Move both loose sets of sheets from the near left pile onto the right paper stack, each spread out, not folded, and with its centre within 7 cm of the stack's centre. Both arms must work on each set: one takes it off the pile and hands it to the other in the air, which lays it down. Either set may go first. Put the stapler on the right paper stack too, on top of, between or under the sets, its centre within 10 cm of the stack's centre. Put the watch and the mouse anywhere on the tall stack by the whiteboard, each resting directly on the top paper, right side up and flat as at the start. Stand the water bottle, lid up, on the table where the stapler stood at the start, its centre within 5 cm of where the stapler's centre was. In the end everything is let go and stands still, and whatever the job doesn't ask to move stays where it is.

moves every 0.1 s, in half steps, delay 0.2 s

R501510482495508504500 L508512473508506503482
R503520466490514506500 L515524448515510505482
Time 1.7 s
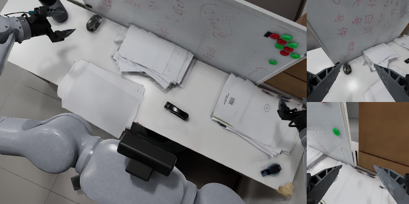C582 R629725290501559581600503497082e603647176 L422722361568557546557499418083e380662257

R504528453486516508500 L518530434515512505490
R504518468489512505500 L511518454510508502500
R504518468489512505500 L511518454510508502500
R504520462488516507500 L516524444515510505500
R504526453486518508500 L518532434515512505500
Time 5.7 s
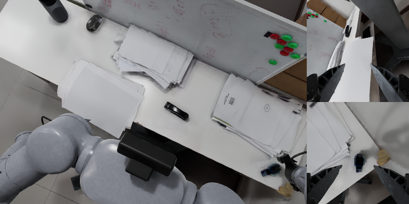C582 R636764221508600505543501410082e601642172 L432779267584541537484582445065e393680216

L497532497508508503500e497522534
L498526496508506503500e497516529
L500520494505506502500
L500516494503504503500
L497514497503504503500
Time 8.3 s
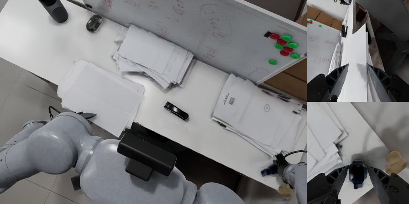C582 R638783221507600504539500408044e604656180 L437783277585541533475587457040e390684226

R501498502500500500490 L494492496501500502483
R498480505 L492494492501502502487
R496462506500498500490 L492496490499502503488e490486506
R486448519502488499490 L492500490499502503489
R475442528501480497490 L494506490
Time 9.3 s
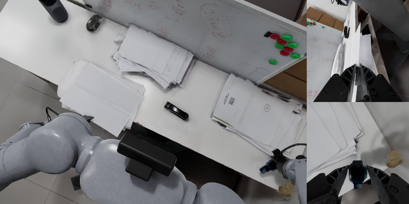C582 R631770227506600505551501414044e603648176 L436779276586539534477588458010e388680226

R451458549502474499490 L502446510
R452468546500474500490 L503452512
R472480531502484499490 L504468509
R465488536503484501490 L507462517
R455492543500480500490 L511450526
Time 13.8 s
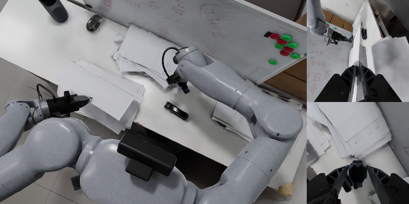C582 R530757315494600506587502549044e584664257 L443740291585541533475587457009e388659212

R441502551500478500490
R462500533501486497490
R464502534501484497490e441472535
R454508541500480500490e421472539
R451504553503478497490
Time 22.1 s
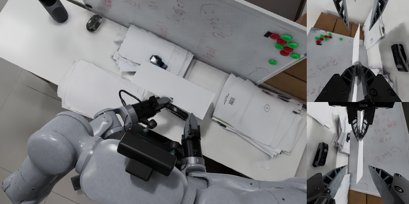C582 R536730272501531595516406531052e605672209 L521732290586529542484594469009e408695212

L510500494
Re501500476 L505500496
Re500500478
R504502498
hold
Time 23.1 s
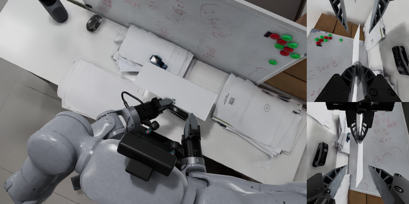C582 R536730272501531595515406531052e605673206 L523732289586528542485594470009e409696212

R501510528
R498508531
R497502519
R496502517
R498504516
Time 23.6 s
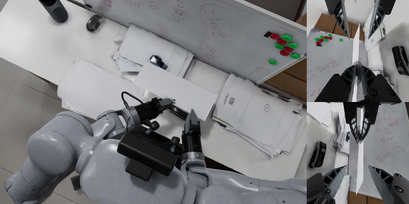C582 R537731276502532595515406531052e605673209 L523732289586528542485594470009e409696212

R499504518
R498504516
R497504514
R497502514
R497502514
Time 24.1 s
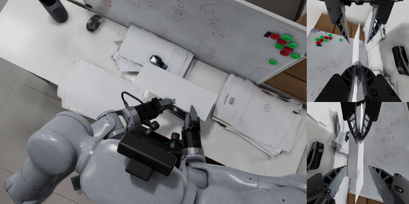C582 R537732280502531595515406531052e604674211 L523732289586528542485594470009e409696212

R498502510
R498500505501500502460
R498500501499500503460
R498500501500500500462
R500500500500500500481
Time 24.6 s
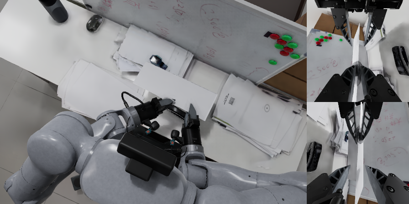C582 R536733282502531595515406531028e604674212 L523732289586528542485594470009e409696212

R500502500500500500493
R500502500500500500493
R500500500500500500493
hold
hold
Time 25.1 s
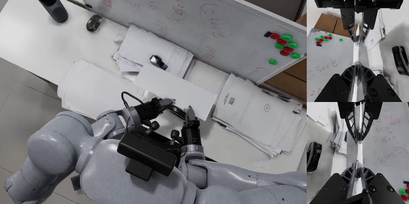C582 R536733282502531595515406531008e604674212 L523733289586528542485594470009e409696212

hold
hold
L500500500500500500540
L500500500500500500540
L500500500500500500531
L500500500500500500512
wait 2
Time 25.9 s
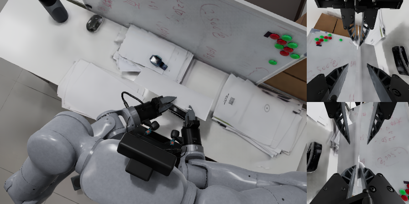C582 R536733282502531595515406531007e604674212 L523733289586528542485594470047e409696212

hold
hold
hold
hold
R526496489 L478494488
R554492480 L454488478
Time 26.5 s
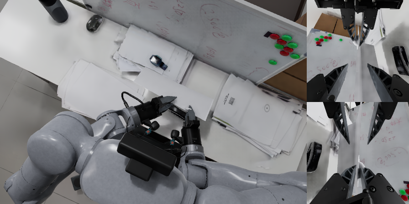C582 R536733282502531595515406531007e604673211 L523733289586528542485594470049e408695211

R565494479 L450492478
R569492484503502497493 L447510477
R571492488505502496493 L440526475501498502500
R576494490504502494493 L435536475
R578494496508502494493 L439544478498500505500
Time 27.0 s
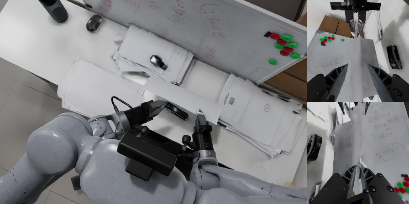C582 R547731277500530595516406530007e607663202 L513731284587526543486594470049e401686208

R585496501514504492493 L440550480499500507500
R586500503513502490493 L440550480
R559500501510500492493 L459536485
R562500502510502494493 L458538487
R566502503513500495493 L450540484501498502500e482484514
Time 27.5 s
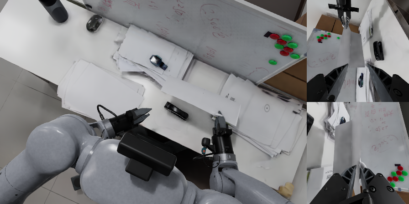C582 R563730277500522597511403522007e607655190 L500740279586528543484594470049e396676207

R580504504514502492493 L440552480e481484517
R554502504510500494493 L459536485
R551506503508500494493 L459536485500498504500
R560506503508498494493e501504502 L452540483
R571510505508498492493e500506506 L441550479
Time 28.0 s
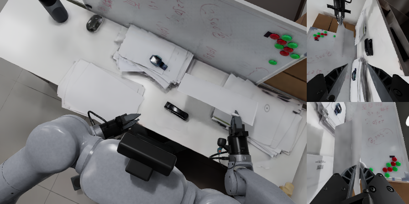C582 R580730278501511599506401511007e607654187 L488750274585529544484594469049e393673210

R553506502507500495493 L457536485
R550508501507500495493 L459534485500500504500
R557508502507500497493 L453538481
R566512503507500495493 L444546476500498504500
R542510502 L462534481
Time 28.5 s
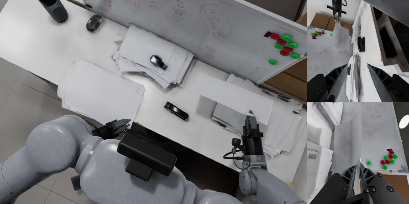C582 R593731278501504600502400504007e607655189 L478758270584530545483594469049e393673210

R542512502503498497493 L465532478e495506513
R555510503506498498493 L458538472501498502500e496510512
R566514503507500495493e499524513 L450546464
R545512503e496522502 L466532475
R545516494503500497493 L468536476502498504500
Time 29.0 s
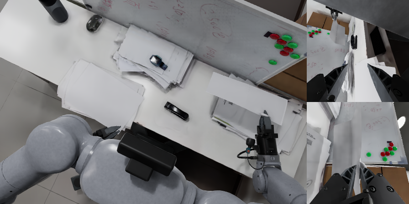C582 R607733279500499600500400499007e608657195 L467768263583532547482593469049e392674211

R557518496506498498493 L464544472
R565520499505498496493 L459552465
R538516502e495528509 L475534482
R521526489e491532499 L488544492499498503500
R524536475 L492560492
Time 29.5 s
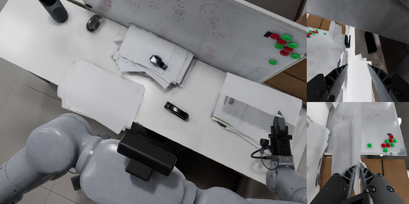C582 R622736279499493600497400493007e607665200 L457779255582533547480593469049e395680212

R522542474500502500493 L495562493
R507548471498500501493 L497534499
R500558463493498503493e482546488 L501508502
R490560454485500506493
R486558452482502508493
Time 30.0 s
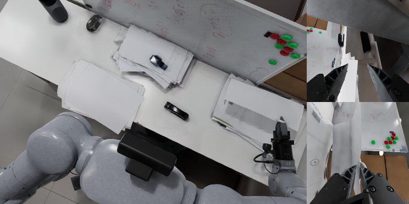C582 R627745273499493600497400493007e605674202 L455790253581534548480593469049e400689214

R483554455479500511493
R485556459475500513493
R488554466470500512493e502484469
R490548472470500512493e504480468
R502526480482504510493
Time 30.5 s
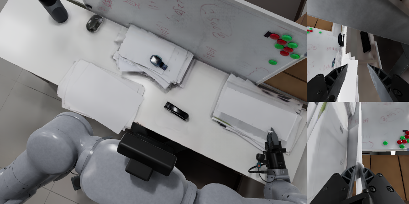C582 R623760263498513599505401513007e603676198 L455789254581534548480593469049e400689214

R498524486482502510493
R498526490480502508493
R501520493483502507493
R503510497491500504493
R503508497493500503493
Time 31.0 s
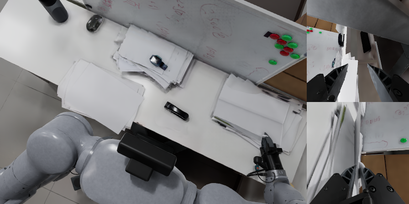C582 R621769259497532595514406532007e604672194 L455789253581534548480593469049e400689214

R502512495491500504493
R502512495492502506493
R501510497492502506493
R500510496491500504493
R503508497493500503493
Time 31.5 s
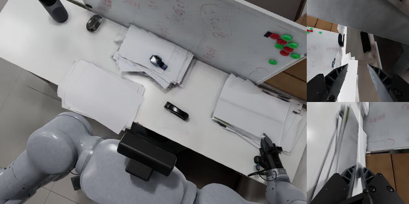C582 R621772258496539592518410540007e605671193 L455789253581534548480593469049e400689214

R503508497493502503493
R501506497
hold
hold
hold
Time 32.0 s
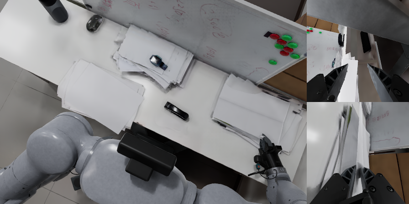C582 R621774258495544590520413544007e605670193 L455789253581534548480593469049e400689214

hold
R502500499500500500523 L512502519
R502500499500500500523 L524504536
R502500499500500500517 L524500542
L516498534502498499500
R496502480485500506500 L510500530
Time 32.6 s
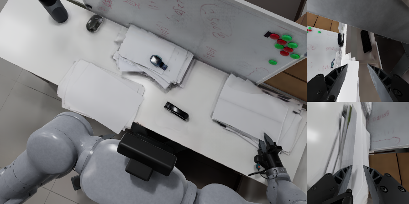C582 R621774258495544589520413544028e605669193 L458790257581534547480593468049e400690214

R493504462471500514500 L510500530
R499494457468500516500 L507500521503498501460
R501492461468502516500 L501500513503498501460
R496484454483502507500 L499502507500498500464
R488478444 L498500505500500500483
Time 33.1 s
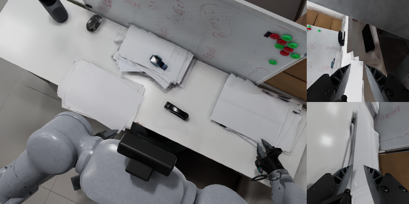C582 R619776249488562577528427563029e605662187 L461790262581534548480593468026e400691215

R491492458 L498500505501500502491
R494470476 L497502503501500502491
R491440489 L497500503500500500491
R495424489 L498500501
R502452495 L493500488
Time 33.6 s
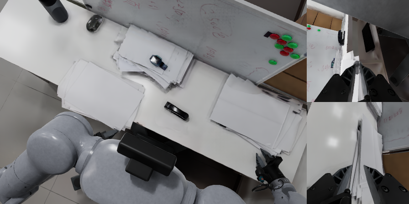C582 R615771240487566574529431567029e604655179 L461790262581534548480593468009e400691215

R505480502 L487500473
R502494504 L482502462
R502496504 L485502459
R502498504 L494502470498500501527
R502498504 L500502485498500501527
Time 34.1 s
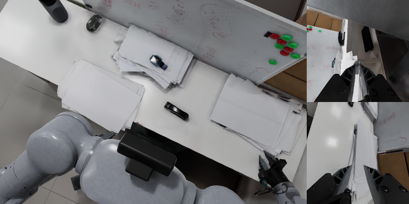C582 R615764238488565575530431566029e600649171 L458790258581533549480593469009e400690215

R502498504 L503500492499500498520
L504500494
L505500496
L504500498
hold
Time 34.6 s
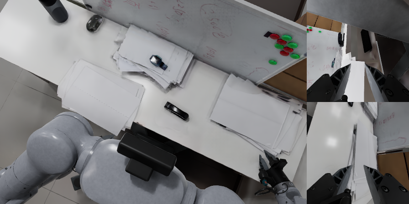C582 R615763239488565575530430565029e600649170 L457790256581534549480593469035e401690214

L485504480498500501530
L468506464498502501530
L448506485494506500517
L438506517492508501500
L436504538494508502500
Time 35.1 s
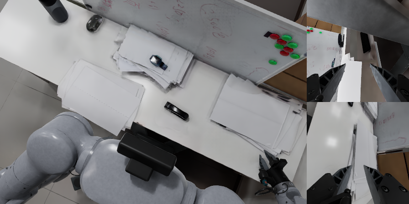C582 R615763239488565575529430565029e600649170 L454790252581534547480592467063e400689215

L435502542493508503500
L436502544493510503500e470494554
L440500544494508502500e477498553
L464500524496506502500
L471502519496506502500
